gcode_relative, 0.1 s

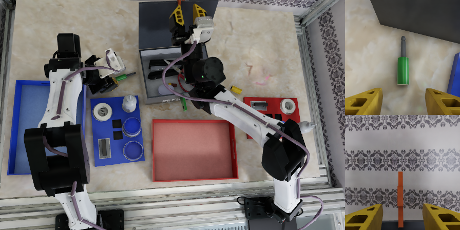R 560 32 293, 95 12 29, 13 -99 0, 38. L 458 238 59, 25 -59 -77, -92 -39 0, 40. Camera 153 202 860, 20 -19 -96, -5 -98 19

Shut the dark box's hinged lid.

T1 G91 G1 X9.2 Y2.1 Z3.8 A0.0 B0.0 C0.0 S37.6
T2 G91 G1 X2.4 Y-3.5 Z-8.2 A0.0 B0.0 C0.0 S38.6
